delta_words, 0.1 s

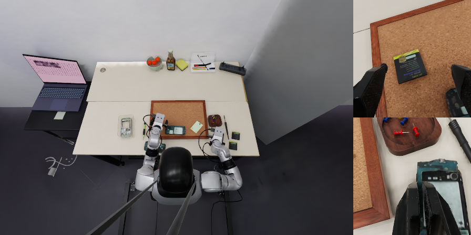R 245 965 344, 18 67 72, 97 0 -25, 5. L -110 917 434, 11 55 83, 96 15 -23, 70. Camera 1002, -1 90 44, 100 1 0

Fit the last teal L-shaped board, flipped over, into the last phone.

R right 0 tipaway 0 close 4 L left 7 down 13 away 11 tipnear 8 ccw 7 tipright 2 open 1
